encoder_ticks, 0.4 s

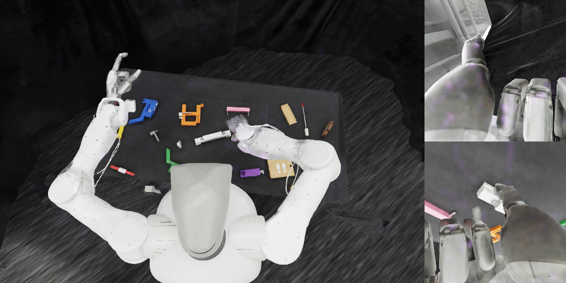R joints 91 -35 -36 93 -87 -1 -29, 467 -113 64, 3 -5 -100, -98 -19 -2, 40, tips -48 -71 200, -46 -120 200, -24 -78 98, -3 -82 92, 18 -87 80. L joints 68 -62 14 80 -13 -17 18, 630 296 384, 60 -79 15, 80 57 -19, 95, tips -58 42 199, -60 154 197, -25 75 101, -5 78 96, 15 80 86. Camera 42 -27 1288, 30 1 -96, 2 -100 -1
3078,1654,1639,3110,1060,2042,1722,40,-48,-71,200,-46,-120,200,-24,-78,98,-3,-82,92,18,-87,80,2820,1345,2211,2960,1895,1850,2248,95,-58,42,199,-60,154,197,-25,75,101,-5,78,96,15,80,86

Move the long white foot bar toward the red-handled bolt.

3076,1697,1647,3104,1069,2061,1697,43,-48,-71,200,-46,-120,200,-24,-78,98,-3,-82,92,18,-87,80,2820,1345,2211,2960,1895,1850,2248,95,-58,42,199,-60,154,197,-25,75,101,-5,78,96,15,81,86
